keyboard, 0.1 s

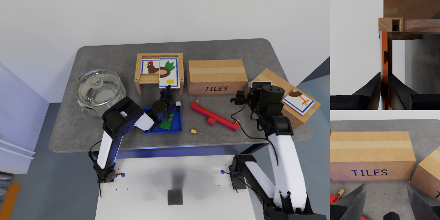R 325 602 406, 2 53 85, 100 0 -2, 50. L 6 737 532, 27 0 96, 1 100 -1, 8. Camera 862, -2 88 47, 100 2 0

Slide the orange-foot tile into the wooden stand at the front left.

R> x1 L> w3 x8
